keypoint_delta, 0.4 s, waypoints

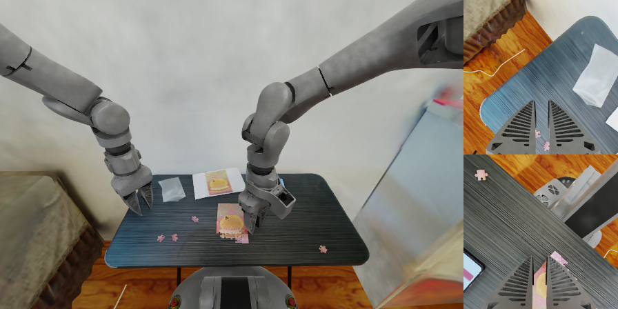R 80 533 341, 1 100 -2, -75 0 -67, 25. L -285 516 396, 0 100 0, 63 0 77, 24. Base. Camera 576, 1 59 81, 100 -1 0

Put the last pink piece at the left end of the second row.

R607504474507500471493501531 L500500500497500497503500503 B500500500
